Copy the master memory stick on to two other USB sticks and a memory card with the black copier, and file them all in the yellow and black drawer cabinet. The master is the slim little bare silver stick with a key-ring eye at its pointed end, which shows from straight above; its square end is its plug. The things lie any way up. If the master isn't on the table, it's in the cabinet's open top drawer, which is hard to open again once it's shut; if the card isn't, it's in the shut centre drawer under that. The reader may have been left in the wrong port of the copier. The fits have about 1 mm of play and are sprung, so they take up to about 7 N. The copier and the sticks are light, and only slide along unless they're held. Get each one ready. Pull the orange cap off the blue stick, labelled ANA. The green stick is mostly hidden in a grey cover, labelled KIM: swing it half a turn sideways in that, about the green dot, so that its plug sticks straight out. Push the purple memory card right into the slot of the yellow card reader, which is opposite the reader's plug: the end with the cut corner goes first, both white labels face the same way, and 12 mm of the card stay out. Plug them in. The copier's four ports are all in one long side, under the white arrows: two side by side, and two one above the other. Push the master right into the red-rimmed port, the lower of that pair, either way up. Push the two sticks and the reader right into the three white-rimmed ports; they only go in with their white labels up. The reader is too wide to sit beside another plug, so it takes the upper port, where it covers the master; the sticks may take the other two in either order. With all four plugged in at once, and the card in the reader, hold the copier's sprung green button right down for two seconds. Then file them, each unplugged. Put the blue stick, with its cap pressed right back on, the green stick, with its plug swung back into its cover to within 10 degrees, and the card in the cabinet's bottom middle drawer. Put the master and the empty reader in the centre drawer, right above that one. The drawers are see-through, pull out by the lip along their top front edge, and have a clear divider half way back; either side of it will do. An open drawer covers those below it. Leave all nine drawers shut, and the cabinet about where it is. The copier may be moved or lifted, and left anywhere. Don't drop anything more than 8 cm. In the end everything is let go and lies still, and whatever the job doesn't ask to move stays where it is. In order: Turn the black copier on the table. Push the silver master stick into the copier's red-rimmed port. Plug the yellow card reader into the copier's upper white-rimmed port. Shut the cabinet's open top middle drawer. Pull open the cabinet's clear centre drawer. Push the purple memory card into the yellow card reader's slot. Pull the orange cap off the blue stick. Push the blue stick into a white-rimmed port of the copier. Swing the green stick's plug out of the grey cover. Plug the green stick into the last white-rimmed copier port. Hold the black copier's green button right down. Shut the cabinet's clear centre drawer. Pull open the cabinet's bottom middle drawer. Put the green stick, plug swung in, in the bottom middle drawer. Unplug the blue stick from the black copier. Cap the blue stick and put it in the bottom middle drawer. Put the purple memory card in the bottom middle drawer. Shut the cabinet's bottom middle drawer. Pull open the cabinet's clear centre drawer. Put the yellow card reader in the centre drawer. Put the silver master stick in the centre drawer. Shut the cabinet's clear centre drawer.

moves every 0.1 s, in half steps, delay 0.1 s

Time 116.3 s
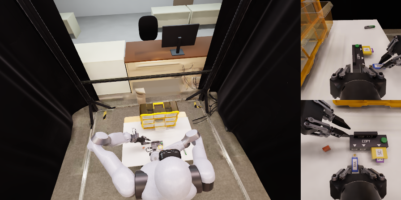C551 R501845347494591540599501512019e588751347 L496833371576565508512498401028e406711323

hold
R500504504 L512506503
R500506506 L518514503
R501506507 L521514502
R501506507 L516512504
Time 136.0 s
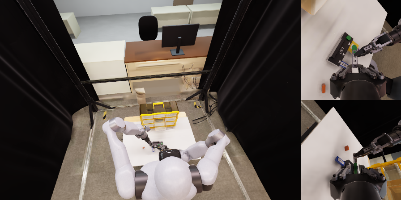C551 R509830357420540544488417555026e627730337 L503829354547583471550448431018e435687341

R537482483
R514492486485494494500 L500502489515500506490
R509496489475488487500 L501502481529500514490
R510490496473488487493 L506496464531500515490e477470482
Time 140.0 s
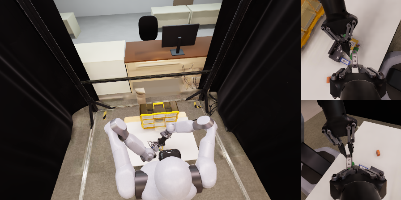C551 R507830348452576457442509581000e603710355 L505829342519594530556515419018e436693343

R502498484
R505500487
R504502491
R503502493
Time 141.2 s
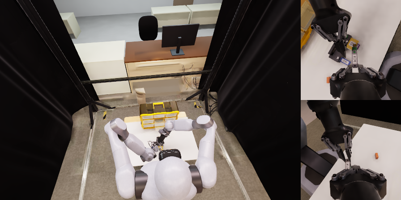C551 R505825349453576455442512581000e603709355 L505829342519594530556515419018e436693343

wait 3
R511500520500516504514 L503502499499484497490
R522500542502532510514 L505504498496470494490
R533506551502538512526 L509506493495464491490
R529510545501538513517 L509506495495462491490e471554492
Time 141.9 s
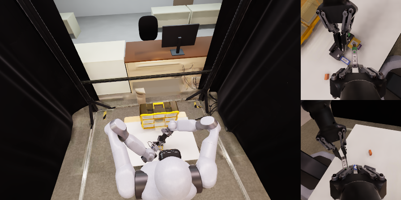C551 R507825356444574464454509588015e610710352 L505830342517594531567512427018e434697343

R528522546503538514510 L509506493495464491490e472556490
R528530546504538512500 L509506493495464491490
R527538546502536512500e548550462 L509508493495464491490
R525540543501534513500e541554463 L509508495497464492490
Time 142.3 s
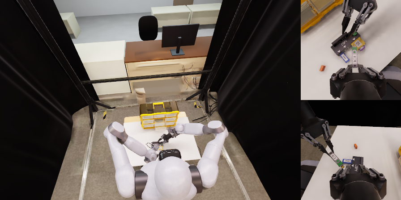C551 R513829366429569483480503598028e621714345 L506831342513594532585506447018e430706341

R518530529501522509500 L506506496498478495490
R511512511499508502500 L507510494498478495490e492540492
R500498506 L506512496498468495490
R500500506 L508520490499462493490
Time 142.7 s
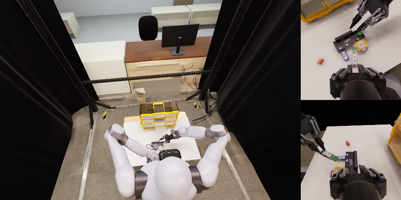C551 R516834370425565492492503600028e626721341 L506833341510594534594502466018e430714341

R500500504 L512524492500464494490
L510532487502466496490
L510530491503470497490
L510526491503478499490
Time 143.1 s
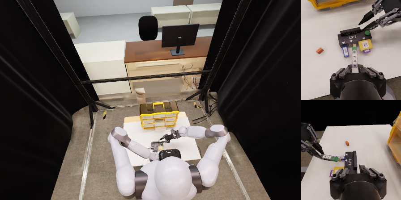C551 R516834371425565492492503600028e626721341 L507837340504593537600499491018e433725340

L509520495503484499490
L506516496503488499490
L504516495503488499490
L506516496503488499490
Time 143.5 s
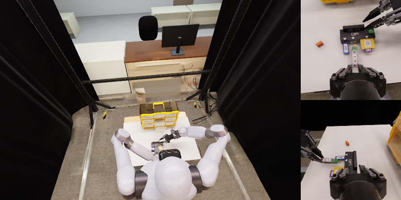C551 R516834371425565492492503600028e626721341 L508841339500592540600498503018e437732340

L506516496502488501490e507538488
L503514497502488501490e504540486
L504510495501492498490
L502504496
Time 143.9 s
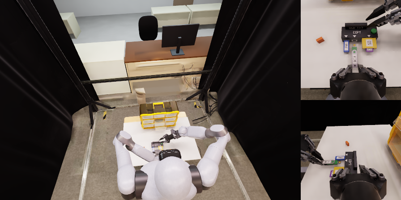C551 R516834371425565492492503600028e626721341 L509844338497591541599498511018e438738338

hold
hold
hold
R489508500 L501504503
R482514501 L500506506
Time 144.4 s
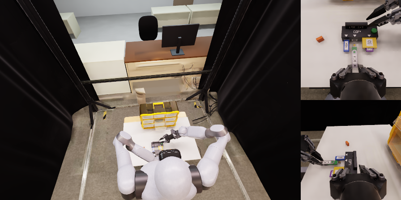C551 R515834371425565492492502600028e625721341 L509845338497591541599498512018e438738338

R482518497 L499506508500502500490
R487516499 L500506506
R492510499 L498504504e490510492
R492508499500502500492 L498502506e489510491
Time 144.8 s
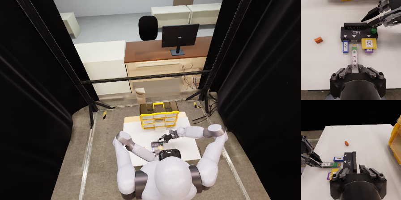C551 R512837371425565492492502600028e623723343 L509846340498591541599498510018e438739338

R491510496500502500492 L498500506
R488512493500500500494 L501500509
R487512495 L501500509
R493510497 L500500506
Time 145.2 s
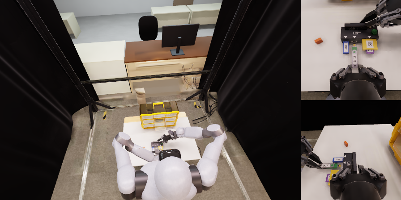C551 R510838371425565493492502600020e621724344 L509846340497591541599498511018e436740337

R499506497498500499487 L498498504
R503504499498500499487
R501502498500500500492
R501502498500500500494
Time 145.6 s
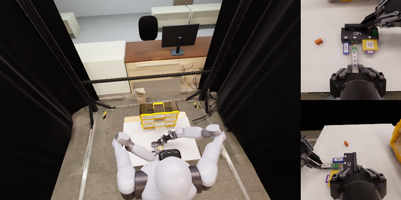C551 R509839371425565493492502600013e620725344 L509846341497591541599498511018e436739337

R502502496500500500494
R502502496500500500495
R502502496
R502502496
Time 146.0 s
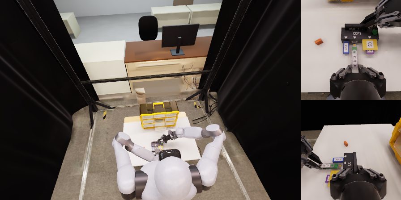C551 R509839371425565493492502600013e621725344 L509846341497591541599498511018e436739337

R500502496
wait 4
L501502507
L501504513
L499502513
L496502509
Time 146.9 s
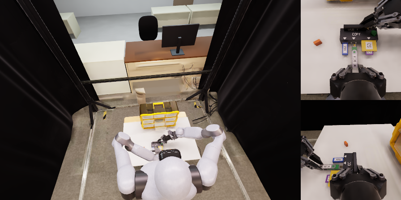C551 R509839371425565493492501600013e621725344 L509846343498591541599498510018e436739337

L499502508
L497502512
L497500512
L496500514
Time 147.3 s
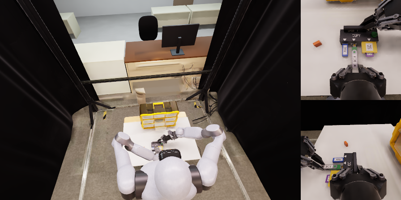C551 R509839371425565493492501600013e621725344 L509846343498591541599498510018e436739337

L498500516
L498500516
L498498514
L498498514
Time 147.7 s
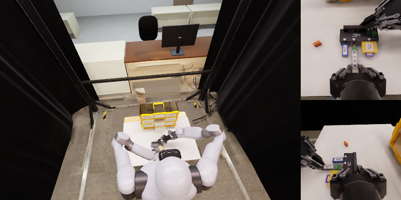C551 R509839371424565494493501600013e621725344 L509846344498592540599498510018e435739337

L498498514
L499498513
R502500496 L500498511
R502500496 L500498511
R502500496 L499498508
R500500496 L499498508
R500500496 L499498508
R502500496 L499498508
R502500496 L499498508
R500500496 L499498508
R500500496 L499498508
R502500496 L499498508
R502500496 L500496500
R500500496 L499496491
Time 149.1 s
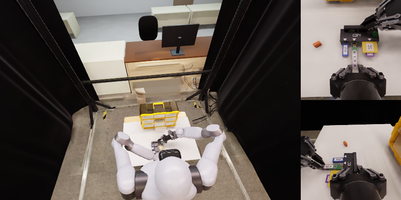C551 R509839372425565494493501600013e621725344 L509846344497591540599498511018e435739337

R500500496 L500498494
L503500499
L500498500
L500496500
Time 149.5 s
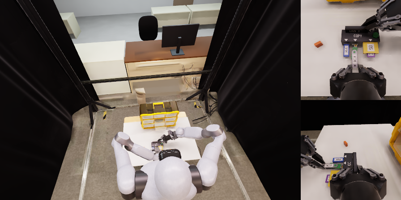C551 R509839371425565494493501600013e621725344 L508846344497591541599498511018e435739337

L503496499
L507496499
L508500501
L508502501
L506502500
